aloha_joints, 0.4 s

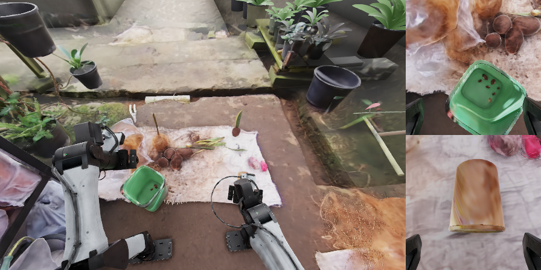R joints 14 29 20 -43 19 23, 190 -228 79, 63 -18 -75, -26 -97 1, 98. L joints 12 77 98 -85 7 11, 271 260 302, 46 -2 -89, -1 -100 1, 98. Camera -68 -32 842, 63 -4 -78, -9 -100 -3
[0.218, 1.337, 1.703, -1.475, 0.117, 0.200, 1.00, 0.240, 0.508, 0.342, -0.757, 0.327, 0.393, 1.00]

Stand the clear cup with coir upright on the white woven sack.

[0.218, 1.337, 1.703, -1.475, 0.117, 0.200, 1.00, 0.247, 0.497, 0.337, -0.734, 0.365, 0.424, 1.00]
